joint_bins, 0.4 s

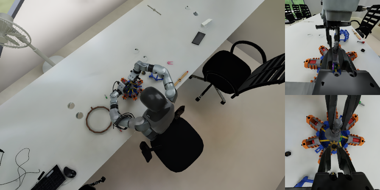R joints -90 -44 75 36 31 3 74, 332 -67 115, -11 49 -87, 98 22 0, 13. L joints -76 47 -79 28 -70 -13 -51, 324 -20 145, 5 -97 -25, -100 -5 0, 13. Camera -76 196 1235, 23 -20 -95, -68 -74 -1

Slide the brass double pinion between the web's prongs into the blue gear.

127 129 128 127 128 130 127 0 128 128 128 128 128 128 128 0
